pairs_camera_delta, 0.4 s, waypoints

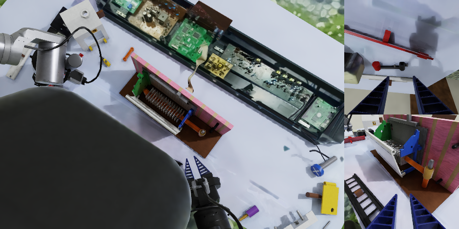R 60 143 910, -29 -82 49, 95 -31 3, 24. L -430 -147 976, -42 -1 91, -30 94 -13, 45. Camera 989, 0 -18 -98

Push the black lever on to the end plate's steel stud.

R: position x=+0 y=+0 z=+0 grip=+1 | L: position x=-6 y=-1 z=+7 rotation rx=-0.2 ry=-1.3 rz=-0.3 grip=+1
